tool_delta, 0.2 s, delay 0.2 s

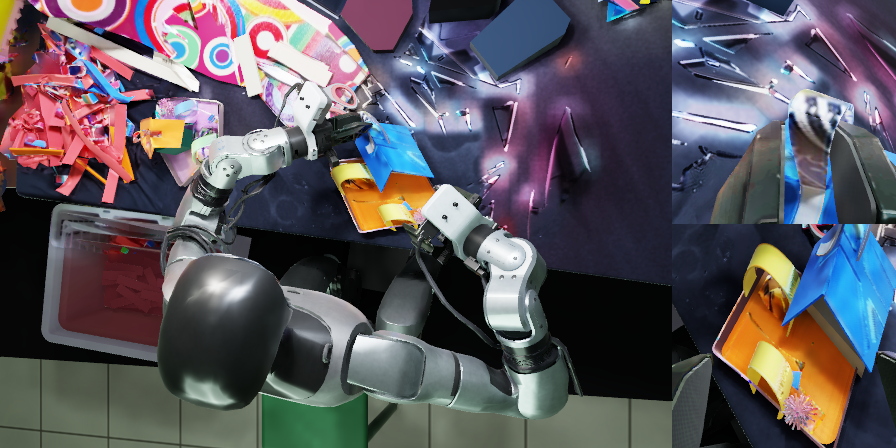R -25 737 20, -66 63 42, 64 17 75, 65. L -125 794 160, 83 46 32, 53 -46 -72, 16. Camera 934, -21 98 0, 98 21 0

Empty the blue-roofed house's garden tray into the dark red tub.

R501500500500501500500 L501501500501499504484
